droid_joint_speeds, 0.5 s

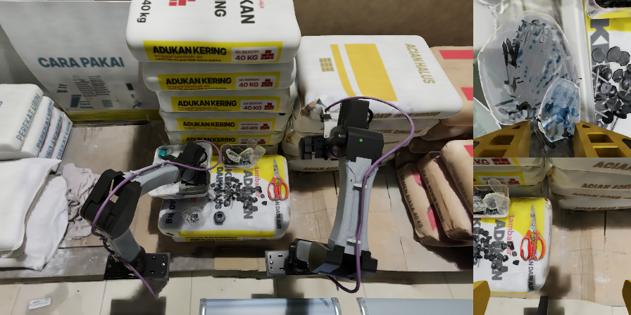R joints -13 76 97 -83 -5 -12, 273 -316 381, 47 -1 -88, 0 -100 2, 93. L joints -31 102 57 -25 6 -28, 308 64 96, 24 -26 -94, -9 -97 24, 26. Camera -113 -43 1036, 48 -3 -88, -2 -100 2

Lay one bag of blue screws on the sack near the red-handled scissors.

[0.00, 0.00, 0.00, 0.00, 0.00, 0.00, 0.00, 0.00, 0.00, 0.01, -0.01, 0.00, 0.00, 0.77]
